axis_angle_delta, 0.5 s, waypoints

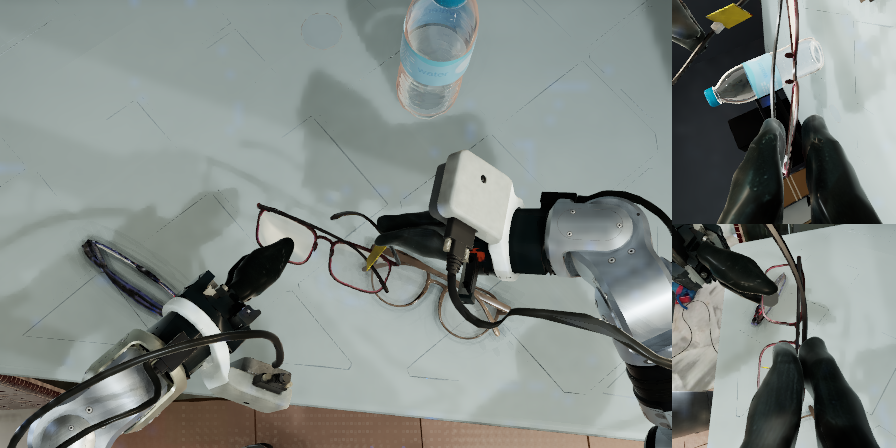R 349 -14 170, 26 88 -41, 94 -33 -11, 0. L 347 77 139, 64 -70 -32, 2 44 -90, 8. Camera 158 48 847, 29 -3 -96, -9 -100 0

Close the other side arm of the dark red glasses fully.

right position: 0.1 1.2 -1.5; rotation: -0.38 0.80 -0.47 1.7
left position: -0.3 -1.0 -0.1; rotation: 0.76 0.10 -0.64 3.1; gripper: 0.0
